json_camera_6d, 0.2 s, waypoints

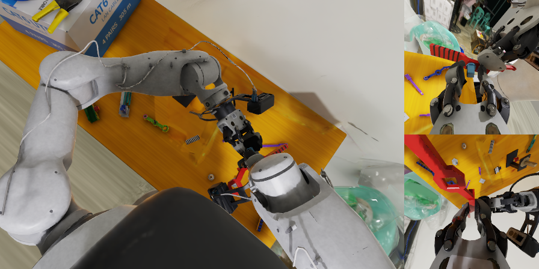R 122 78 697, -5 -3 100, -48 -88 -5, 12. L 127 45 719, 54 84 -1, -63 40 -66, 27. Camera 1039, 0 -25 -97
{"right": {"position": [0.122, 0.078, 0.697], "rotation": [-0.876, 0.481, -0.031, -0.479, -0.876, -0.054], "gripper": 0.012}, "left": {"position": [0.127, 0.045, 0.719], "rotation": [0.549, -0.366, -0.751, -0.634, 0.403, -0.660], "gripper": 0.027}}

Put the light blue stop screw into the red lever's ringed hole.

{"right": {"position": [0.122, 0.077, 0.697], "rotation": [-0.876, 0.481, -0.031, -0.479, -0.876, -0.054], "gripper": 0.000}, "left": {"position": [0.126, 0.043, 0.720], "rotation": [0.655, -0.391, -0.647, -0.545, 0.348, -0.763], "gripper": 0.028}}
